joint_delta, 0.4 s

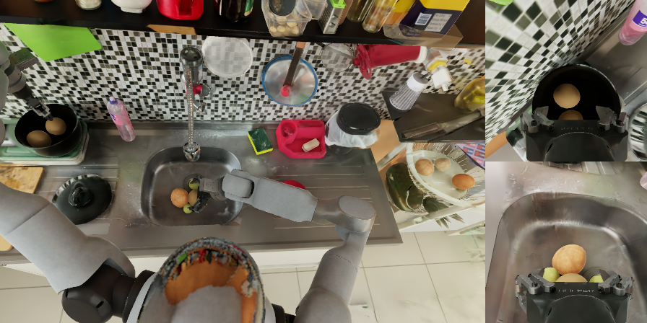R joints 8 72 -69 98 43 -37 -21, 381 188 83, 5 61 -79, 96 19 21, 95. L joints 99 42 -10 -53 -76 24 63, 461 720 303, 17 12 -98, -42 -89 -18, 84. Camera -2 -3 1113, 50 2 -87, 23 -97 11

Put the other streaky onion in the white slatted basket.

R487565449429520542542501 L500500500500500500500501
